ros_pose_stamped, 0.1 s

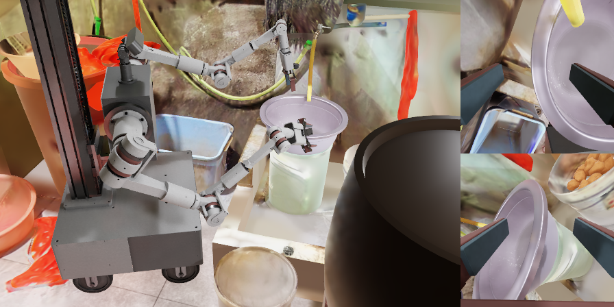R 726 -11 608, 69 56 -46, 8 -70 -71, 78. L 736 399 629, 20 -9 -98, 2 -100 10, 78. Camera 161 -1553 1618, 11 82 -56, 99 -14 0
right_pose: {position: {x: 0.7263, y: -0.0109, z: 0.6078}, orientation: {x: -0.849, y: 0.108, z: -0.358, w: 0.373}}
right_gripper: {position: 0.0781}
left_pose: {position: {x: 0.7365, y: 0.3986, z: 0.6290}, orientation: {x: 0.994, y: 0.015, z: 0.102, w: 0.046}}
left_gripper: {position: 0.0782}

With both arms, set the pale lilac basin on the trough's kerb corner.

right_pose: {position: {x: 0.7283, y: -0.0100, z: 0.6128}, orientation: {x: -0.847, y: 0.108, z: -0.365, w: 0.372}}
left_pose: {position: {x: 0.7364, y: 0.4007, z: 0.6309}, orientation: {x: 0.994, y: 0.018, z: 0.102, w: 0.042}}
